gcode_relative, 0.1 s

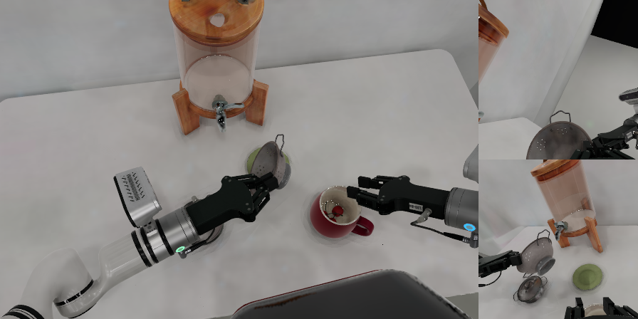R 296 -201 168, 57 60 -56, 46 -80 -39, 32. L 325 -48 210, 27 -96 0, -87 -24 43, 7. Camera 111 50 772, 42 -10 -90, -22 -97 0

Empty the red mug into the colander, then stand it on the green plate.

T1 G91 G1 X-3.8 Y-8.1 Z-7.4 A-5.8 B-3.1 C2.8 S31.6
T2 G91 G1 X-3.0 Y-0.3 Z-6.1 A4.3 B-4.1 C-2.3 S0.0
